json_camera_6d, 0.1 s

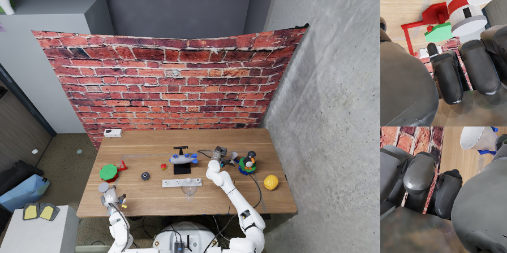R 273 209 1382, 93 -3 37, 26 75 -61, 60, tips -74 -129 230, -69 -203 231, -30 -140 134, -6 -137 140, 10 -146 127. L -454 425 1229, -8 30 95, -82 -56 11, 62, tips -67 135 220, -67 210 220, -28 154 120, -7 157 116, 12 162 110. Camera 1339, -1 -65 -76
{"right": {"position": [0.273, 0.209, 1.382], "rotation": [0.259, -0.661, -0.704, 0.264, 0.750, -0.607], "gripper": 0.060, "thumb": [-0.074, -0.129, 0.230], "index": [-0.069, -0.203, 0.231], "middle": [-0.030, -0.140, 0.134], "ring": [-0.006, -0.137, 0.140], "little": [0.010, -0.146, 0.127]}, "left": {"position": [-0.454, 0.425, 1.229], "rotation": [-0.566, 0.773, -0.287, -0.821, -0.561, 0.109], "gripper": 0.062, "thumb": [-0.067, 0.135, 0.220], "index": [-0.067, 0.210, 0.220], "middle": [-0.028, 0.154, 0.120], "ring": [-0.007, 0.157, 0.116], "little": [0.012, 0.162, 0.110]}}

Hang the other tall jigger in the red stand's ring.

{"right": {"position": [0.273, 0.209, 1.382], "rotation": [0.259, -0.661, -0.704, 0.264, 0.750, -0.607], "gripper": 0.062, "thumb": [-0.074, -0.129, 0.230], "index": [-0.069, -0.202, 0.231], "middle": [-0.030, -0.139, 0.134], "ring": [-0.006, -0.137, 0.139], "little": [0.010, -0.146, 0.127]}, "left": {"position": [-0.506, 0.445, 1.204], "rotation": [-0.418, 0.862, -0.286, -0.908, -0.397, 0.130], "gripper": 0.065, "thumb": [-0.067, 0.136, 0.220], "index": [-0.067, 0.210, 0.220], "middle": [-0.028, 0.153, 0.120], "ring": [-0.007, 0.157, 0.116], "little": [0.012, 0.162, 0.110]}}
